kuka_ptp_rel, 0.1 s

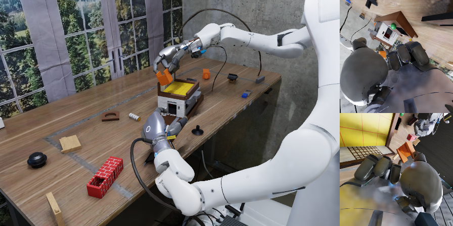R joints -28 -32 -36 -103 8 -17 35, 522 86 205, -40 76 -51, -89 -19 42, 39, tips -72 -136 230, -70 -187 231, -38 -144 129, -10 -143 128, 2 -156 117. L joints 73 27 -8 -71 -3 -62 -28, 384 219 107, 6 -93 -35, 100 5 3, 65, tips -73 126 224, -73 204 225, -30 148 125, -9 148 127, 6 160 114. Camera -58 863 550, 51 -71 -48, -81 -58 0

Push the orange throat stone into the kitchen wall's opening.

R: PTP_REL {A1 2.01, A2 -0.12, A3 -2.23, A4 -0.37, A5 -2.40, A6 -0.64, A7 1.10}
R: GRIP(24.1)
L: GRIP(68.0)
